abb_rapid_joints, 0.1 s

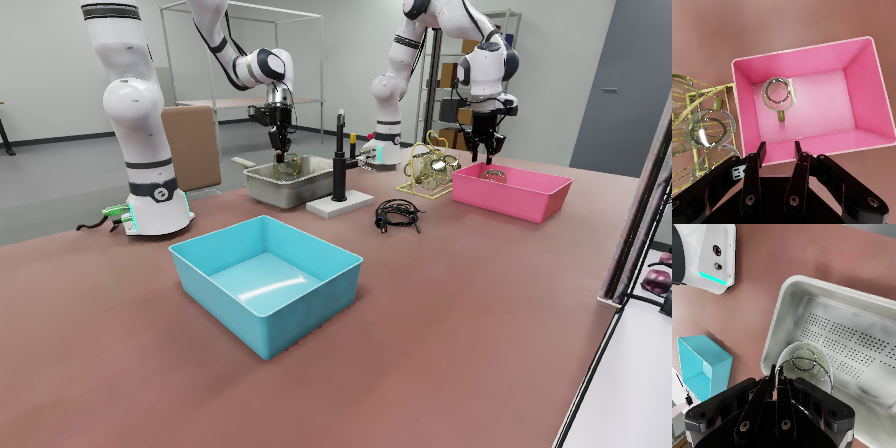R joints 62 -4 28 -142 -18 119 -106, 66 -147 162, 31 -29 -90, -42 81 -41, 8. L joints 14 19 -39 -120 29 128 -123, 529 348 158, 2 21 -98, 99 -17 -1, 46. Camera 990 -823 429, -64 65 -40, 71 70 1
T_ROB_R: MoveAbsJ [62.3,-3.8,27.9,-142.1,-17.9,119.2,-106.2], vmax, fine, tool0;
T_ROB_R: g_MoveTo 7.6;
T_ROB_L: MoveAbsJ [13.6,18.6,-39.1,-120.4,28.8,127.5,-123.3], vmax, fine, tool0;
T_ROB_L: g_MoveTo 45.8;

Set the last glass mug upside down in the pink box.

T_ROB_R: MoveAbsJ [65.0,1.7,32.0,-134.3,-29.8,106.5,-95.5], vmax, fine, tool0;
T_ROB_R: g_MoveTo 0.0;
T_ROB_L: MoveAbsJ [18.7,7.8,-45.1,-128.0,16.5,129.3,-108.1], vmax, fine, tool0;
T_ROB_L: g_MoveTo 46.4;
